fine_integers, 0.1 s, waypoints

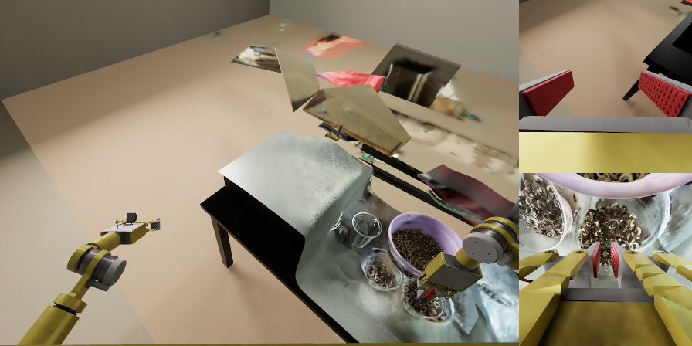R 308 -526 88, -9 4 -100, -38 -93 0, 15. L 564 422 127, 73 1 -68, 0 -100 -2, 83. Base. Camera 60 0 927, 68 0 -73, 0 -100 0
30768,-52638,8831,-30591,6001,1510,1510,56373,42224,12665,-28693,94,-12433,8300,0,0,0

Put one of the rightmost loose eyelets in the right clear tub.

30193,-52237,8034,-30525,6126,1644,936,56450,42209,12737,-28690,83,-12454,8300,-6,6,-37
